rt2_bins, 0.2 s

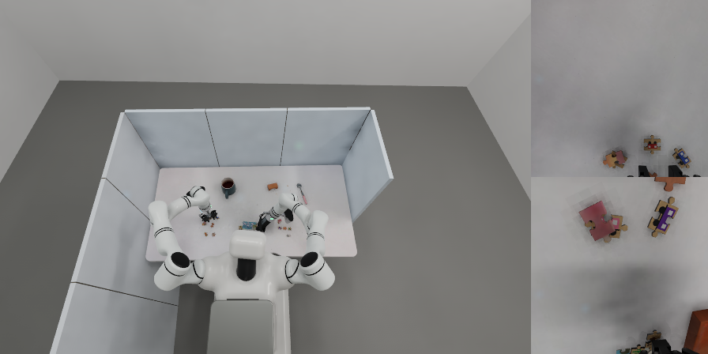R 308 -34 12, -17 47 -86, -98 -4 17, 0. L 357 231 36, 0 0 -100, 48 -88 0, 25. Camera -163 -49 1430, 50 -2 -87, 0 -100 2

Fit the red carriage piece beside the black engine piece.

0 128 128 128 128 128 128 255 133 132 125 128 128 128 151
